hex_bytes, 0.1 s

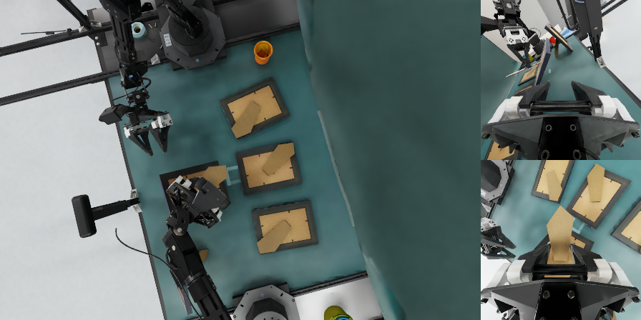R -101 802 -41, 20 85 49, 72 21 -67, 45. L -246 837 64, 28 24 -93, -86 50 -13, 51. Camera 940, 0 100 4, 100 0 0

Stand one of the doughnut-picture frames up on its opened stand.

7F58237D48217CB831FFF84178A85585C8168D634D
